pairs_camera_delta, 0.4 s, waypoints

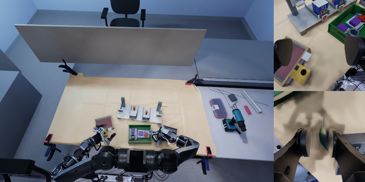R 176 392 1235, -5 54 84, 39 -76 51, 29. L -196 283 1121, 66 -37 66, 71 59 -38, 89. Camera 1255, 1 -55 -83

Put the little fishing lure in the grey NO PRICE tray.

R: position x=+12 y=+3 z=-2 rotation rx=+0.0 ry=+0.2 rz=-0.1 grip=+1 | L: position x=+0 y=+0 z=+0 rotation rx=+0.1 ry=+0.0 rz=+0.0
